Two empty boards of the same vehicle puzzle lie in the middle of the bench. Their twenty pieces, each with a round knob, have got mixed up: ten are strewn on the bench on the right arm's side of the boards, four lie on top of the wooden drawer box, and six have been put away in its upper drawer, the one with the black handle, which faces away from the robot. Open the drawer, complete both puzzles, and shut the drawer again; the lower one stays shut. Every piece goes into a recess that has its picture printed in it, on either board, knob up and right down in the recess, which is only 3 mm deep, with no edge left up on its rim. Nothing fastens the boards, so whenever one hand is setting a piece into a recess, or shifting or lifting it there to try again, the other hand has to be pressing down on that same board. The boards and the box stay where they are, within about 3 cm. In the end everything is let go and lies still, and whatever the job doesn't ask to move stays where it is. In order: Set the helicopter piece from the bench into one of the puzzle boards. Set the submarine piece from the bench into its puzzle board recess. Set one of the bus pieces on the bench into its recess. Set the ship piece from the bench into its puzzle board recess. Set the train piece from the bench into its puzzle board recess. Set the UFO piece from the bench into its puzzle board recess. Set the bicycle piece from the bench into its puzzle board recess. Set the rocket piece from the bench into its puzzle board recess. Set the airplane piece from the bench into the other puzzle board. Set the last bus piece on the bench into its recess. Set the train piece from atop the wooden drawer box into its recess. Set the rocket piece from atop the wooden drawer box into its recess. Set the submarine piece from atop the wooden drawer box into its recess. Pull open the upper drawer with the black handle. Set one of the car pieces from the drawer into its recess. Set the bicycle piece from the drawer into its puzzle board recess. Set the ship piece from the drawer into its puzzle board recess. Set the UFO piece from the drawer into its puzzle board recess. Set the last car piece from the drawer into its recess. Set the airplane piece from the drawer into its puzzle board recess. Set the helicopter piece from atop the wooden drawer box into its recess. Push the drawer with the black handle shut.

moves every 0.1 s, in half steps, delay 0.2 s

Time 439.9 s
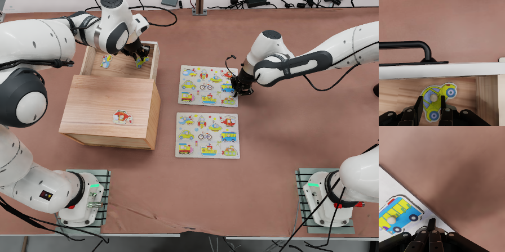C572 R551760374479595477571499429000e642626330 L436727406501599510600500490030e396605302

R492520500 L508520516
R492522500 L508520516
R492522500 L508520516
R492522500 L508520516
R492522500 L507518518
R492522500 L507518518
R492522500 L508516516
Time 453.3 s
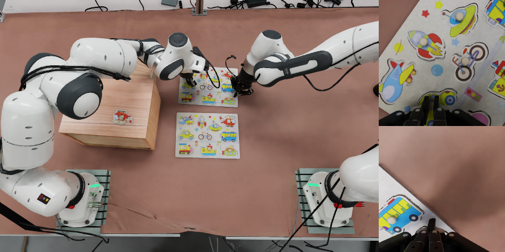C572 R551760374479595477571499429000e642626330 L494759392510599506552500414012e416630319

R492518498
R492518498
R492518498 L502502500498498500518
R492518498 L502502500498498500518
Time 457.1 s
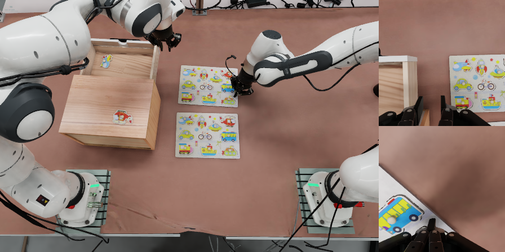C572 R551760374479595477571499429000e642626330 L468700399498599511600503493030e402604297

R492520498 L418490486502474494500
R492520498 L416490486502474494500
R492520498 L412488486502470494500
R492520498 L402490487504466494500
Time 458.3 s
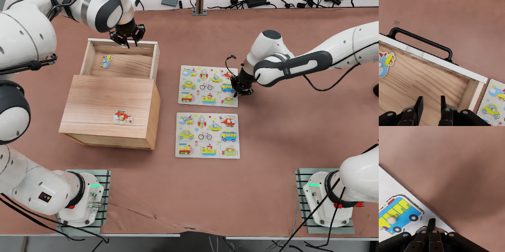C572 R551760374479595477571499429000e642626330 L434700404493599510594503533030e393599292

R492520498 L424492484504474494500
R492520498 L422492486504474494500
R492520498 L418490488504472494500
R492520498 L408492489504466496500
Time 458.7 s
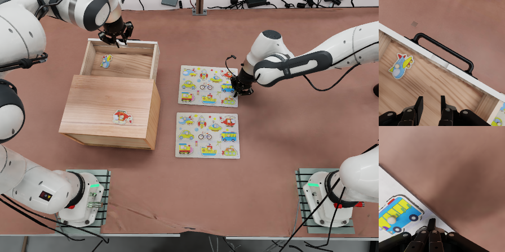C572 R551760374479595477571499429000e642626330 L421700405492599509588503547030e390598291

R492520498 L426492486504474496500
R492520498 L424500486504472496500
R492520498 L422506484504470496500
R492520498 L412512488504466496500
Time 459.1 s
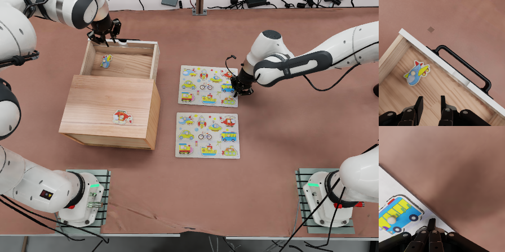C572 R551760374479595477571499429000e642626330 L409700407491599508580503559030e387598291

R492520498 L432510486504476496500
R492520498 L446532486504484496500
R492520498 L460554487504488496500
R492520498 L464572487504490496500
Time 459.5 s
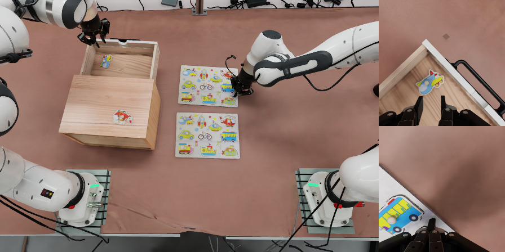C572 R551760374479595477571499429000e642626330 L399702408490599507572503569030e386598291

R492520498 L470564489504492496500
R492520498 L480562491504494496500
R492520498 L488554492504496496500
R492520498 L496548492504496496500
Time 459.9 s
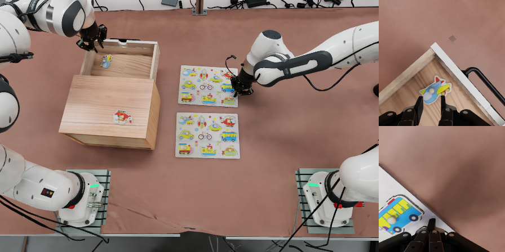C572 R551760374479595477571499429000e642626330 L394712407490599507570502571030e386599293

R492520498 L496542492
R492520498 L496530492
R492520498 L496524492
R492520498 L496520492
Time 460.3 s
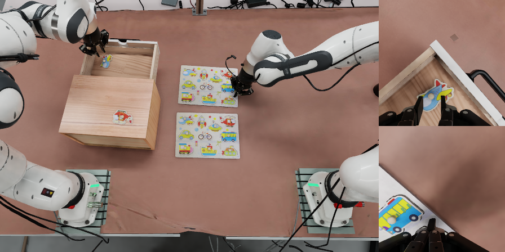C572 R551760374479595477571499429000e642626330 L394718407490599507570502572030e386600296

R492520498 L496520492502498496500
R492520498 L496522490502498496500
R492520498 L496520490502496496500
R492520498 L496520492504496496500
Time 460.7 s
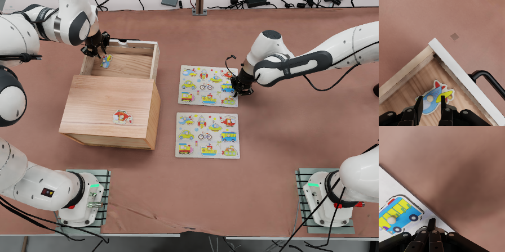C572 R551760374479595477571499429000e642626330 L394721407489599507570503571030e387601297

R492520498 L496518492504496494500
R492520498 L496514492504498494500
R492518498 L496508490504498496500
R492518498 L496504490
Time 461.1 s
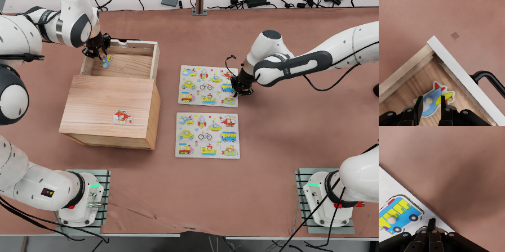C572 R551760374479595477571499429000e642626330 L394723407489599507570502572030e387601298

R492520498 L496502490
R492518498 L496502490
R492518498 L496502490
R492518498 L496502488
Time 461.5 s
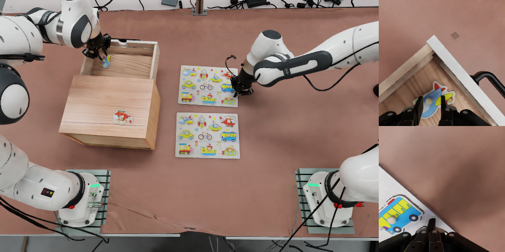C572 R551760374479595477571499429000e642626330 L394724408490599507570502572030e387601298

R492518498 L496498488
R492518498 L500494490
R492518498 L502490492
R492518498 L504488492
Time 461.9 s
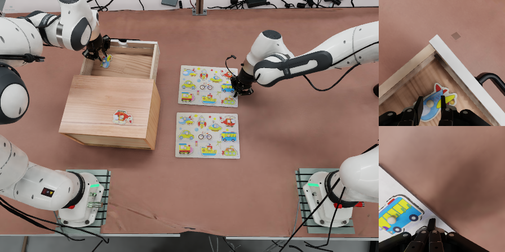C572 R551760374479595477571499429000e642626330 L393725407490599508569501572030e387601298

R492518498 L504488492
R492518498 L504488492
R492518498 L504488492
R492518498 L504488492
R492518498 L502488492
R492518498 L502490492
R492518498 L502494494
R492518498 L502498494
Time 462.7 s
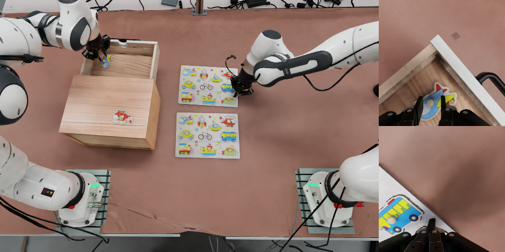C572 R551760374479595477571499429000e642626330 L394724407491599509569500572030e387601298

R492518498 L502500496
R492518498
R492518498
R492518498
R492518498 L500508496
R492518498 L498514494
R492518498 L496520496
R492518498 L498522498
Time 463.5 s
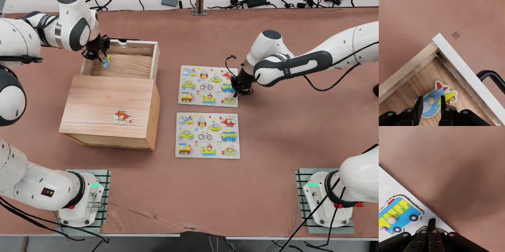C572 R551760374479595477571499429000e642626330 L394724406491599508569500572030e386600297

R492518498 L498518502
R492518498 L500518504
R492518498 L500520506
R492518498 L500520508
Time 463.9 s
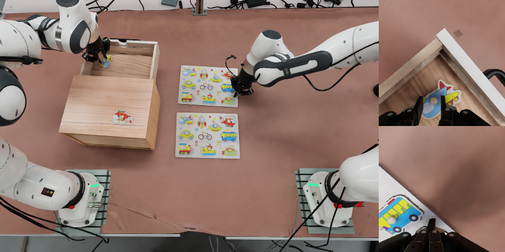C572 R551760374479595477571499429000e642626330 L393726405491599509569500572030e386600297

R492518498 L500522508
R492518498 L500522510
R492518498 L500522510
R492518498 L500522512
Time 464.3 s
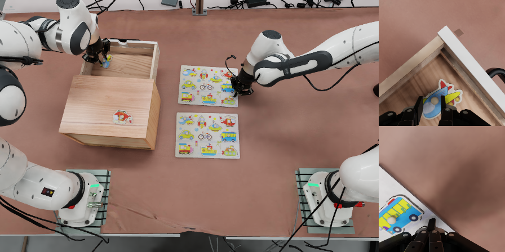C572 R551760374479595477571499429000e642626330 L393727404491599509569500572030e386600297

R492518498 L500520512
R492518498 L500520512
R492518498 L502518514
R492518498 L502518514
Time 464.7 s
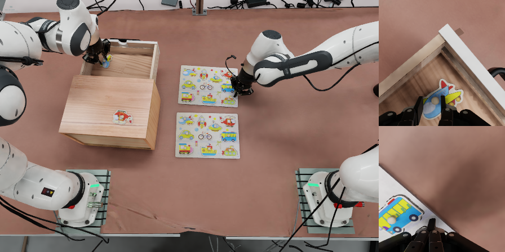C572 R551760374479595477571499429000e642626330 L393728404491599509569500572030e386601297

R492518498 L500518514
R492518498 L500518514
R492518498 L500518514
R492518498 L500518514
R492518498 L500518514
R492518498 L500516514
R492518498 L500512512
R492518498 L502504512
R492518498 L502502508
R492518498 L500502506
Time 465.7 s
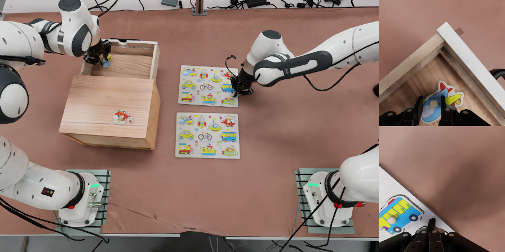C572 R551760374479595477571499429000e642626330 L393730405491599509569500572030e387601299

R492518498 L500502504
R492518498 L500502504
R492518498 L500502504
R492518498 L500502504
R492518498 L500502504
R492518498
R492518498
R492518498
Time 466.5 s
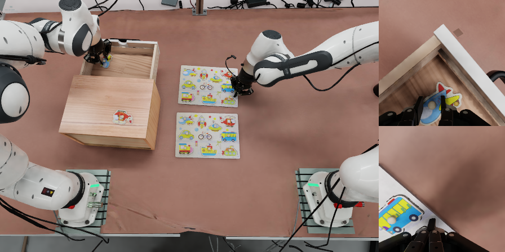C572 R551760374479595477571499429000e642626330 L393730406491599509569500572030e387602299

R492518498
R492518498
R492518498 L500502498498500500471
R492518498 L500502498498500500471
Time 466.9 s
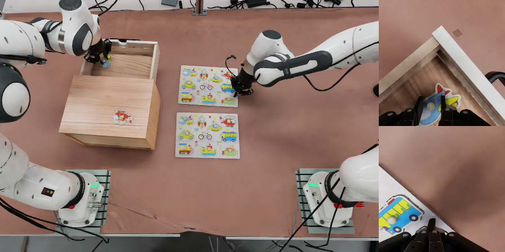C572 R551760374479595477571499429000e642626330 L393730406491599509569500572030e387602300

R492518498 L500502496498500500472
R492518498 L502502496498500500489
R492518498 L502502496498500500489
R492518498 L502502496498500500489
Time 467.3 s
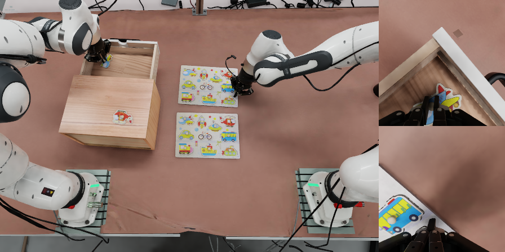C572 R551760374479595477571499429000e642626330 L393729406491599509569500572012e387602300

R492518498 L502502496
R492518498 L502502496
R492518498 L502502496
R492518498 L502502496
R492518498 L502502496
R492518498 L502502496
R492518498 L502502496
R492518498 L502502496
R492518498 L502502496
R492518498 L502502496
R492518498 L502502496
R492518498 L502502496
R492518498 L502486496
R492518498 L502468496
R492518498 L500438496
R492518498 L500408500
R492518498 L500370502
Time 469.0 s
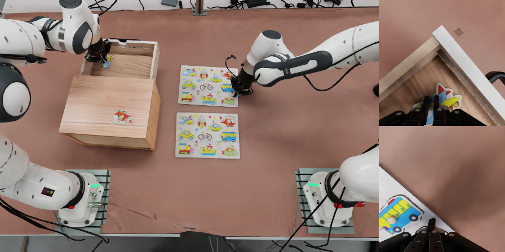C572 R551760374479595477571499429000e642626330 L394729406491599506569502573012e387602299

R492518498 L502342498
R492518498 L528338495506508498490
R492518498 L552346493506516498490
R492518498 L586384492506528498490
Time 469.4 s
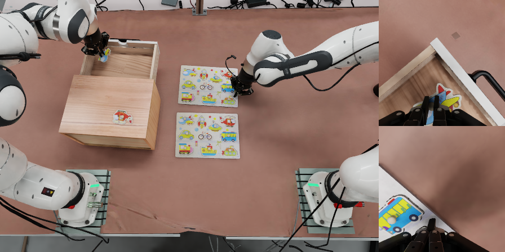C572 R551760374479595477571499429000e642626330 L395714407491599506568502573012e386600295

R492518498 L610422495504538500490
R492518498 L624456499504542500490
R492518498 L628474504504544502490
R492518498 L626480510504544502490
